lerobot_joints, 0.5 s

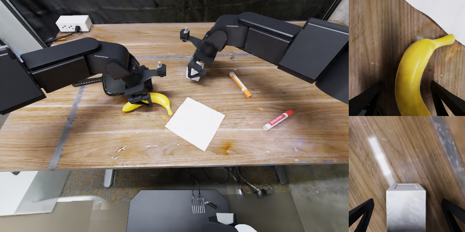R joints -66 19 78 -58 -64 29 58, 676 -52 44, 15 34 -93, 92 -39 1, 99. L joints 60 -37 -79 83 59 -40 -55, 549 114 28, 2 -37 -93, -100 -6 0, 71. Torso joints 40. Base. Camera 218 27 463, 50 0 -87, 0 -100 0
{"right_j1.pos": -66.4, "right_j2.pos": 19.5, "right_j3.pos": 78.4, "right_j4.pos": -58.1, "right_j5.pos": -64.1, "right_j6.pos": 28.6, "right_j7.pos": 57.7, "right_grip.pos": 99, "left_j1.pos": 60.1, "left_j2.pos": -36.8, "left_j3.pos": -78.8, "left_j4.pos": 83.1, "left_j5.pos": 59.1, "left_j6.pos": -39.7, "left_j7.pos": -55.5, "left_grip.pos": 71, "t1.pos": 39.9, "forward.pos": 0.0, "left.pos": 0.0, "turn_left.pos": 0.0}

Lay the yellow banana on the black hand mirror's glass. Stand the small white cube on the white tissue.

{"right_j1.pos": -65.8, "right_j2.pos": 19.1, "right_j3.pos": 78.7, "right_j4.pos": -57.3, "right_j5.pos": -63.4, "right_j6.pos": 28.7, "right_j7.pos": 56.8, "right_grip.pos": 99, "left_j1.pos": 59.3, "left_j2.pos": -36.5, "left_j3.pos": -79.0, "left_j4.pos": 82.3, "left_j5.pos": 57.9, "left_j6.pos": -39.9, "left_j7.pos": -54.4, "left_grip.pos": 72, "t1.pos": 39.9, "forward.pos": 0.0, "left.pos": 0.0, "turn_left.pos": 0.0}
